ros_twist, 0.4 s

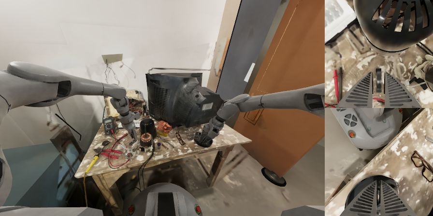R 401 -282 30, 13 24 -96, 49 83 28, 5. L 433 243 42, 12 -9 -99, -61 -79 0, 29. Base. Camera -121 26 589, 89 -1 -45, 0 -100 1

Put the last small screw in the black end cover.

right_twist: {linear: {x: 0.003, y: -0.001, z: 0.001}, angular: {x: 0.00, y: -0.01, z: 0.00}}
right_gripper: {position: 0.001}
left_twist: {linear: {x: 0.004, y: -0.007, z: -0.019}, angular: {x: -0.02, y: -0.01, z: 0.00}}
left_gripper: {position: 0.030}
cmd_vel: {linear: {x: 0.000, y: 0.000}, angular: {z: 0.000}}
